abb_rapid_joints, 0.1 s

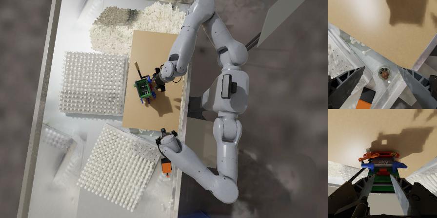R joints 25 -50 -10 -117 -16 -30 68, 419 -32 243, 46 17 -87, -36 93 -1, 39. L joints -84 -16 88 -125 -50 58 -45, 313 291 135, 13 -8 -99, -84 -53 -7, 81. Camera 334 175 1167, 1 -7 -100, -99 -10 0
T_ROB_R: MoveAbsJ [24.7,-49.8,-9.6,-116.7,-16.3,-30.4,67.9], vmax, fine, tool0;
T_ROB_R: g_MoveTo 38.8;
T_ROB_L: MoveAbsJ [-83.6,-15.8,88.3,-124.9,-50.1,58.4,-45.1], vmax, fine, tool0;
T_ROB_L: g_MoveTo 81.3;

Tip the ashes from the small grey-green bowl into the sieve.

T_ROB_R: g_MoveTo 39.1;
T_ROB_L: MoveAbsJ [-58.7,-38.5,81.4,-118.6,-78.3,59.2,-24.8], vmax, fine, tool0;
T_ROB_L: g_MoveTo 82.4;
